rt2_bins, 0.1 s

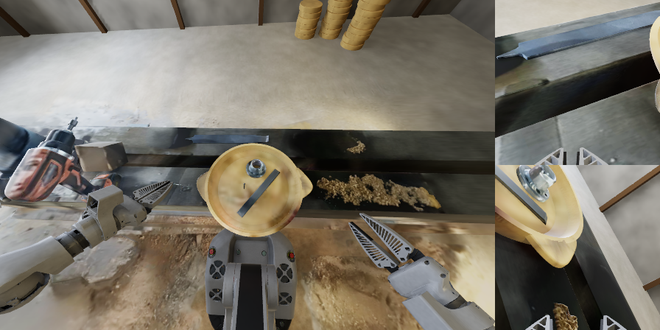R 274 -302 110, 85 39 -35, 50 -40 77, 32. L 385 308 56, 74 -35 -57, -43 -90 0, 7. Base. Camera 215 3 563, 45 4 -89, 4 -100 -2

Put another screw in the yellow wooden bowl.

0 128 128 128 128 128 128 184 130 123 134 129 127 130 251 128 128 128
